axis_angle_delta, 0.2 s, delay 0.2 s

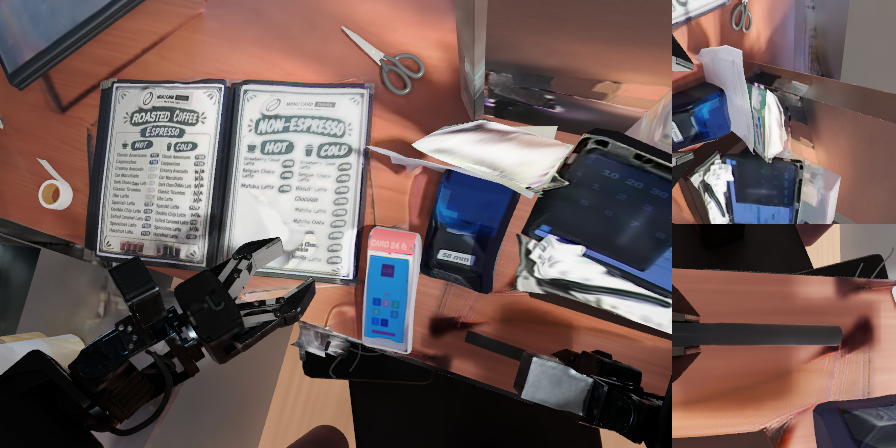R 147 -158 25, 14 30 -94, 90 -43 0, 17. L 320 132 267, 43 -79 -44, -76 -58 30, 60. Camera 291 -59 871, 11 22 -97, -12 -97 -23

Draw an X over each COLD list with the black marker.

right position: 0.0 0.0 -0.8; rotation: -0.21 0.97 -0.10 0.1; gripper: 0.1
left position: 0.0 0.0 0.0; rotation: 0.91 -0.22 -0.36 0.1; gripper: 6.0
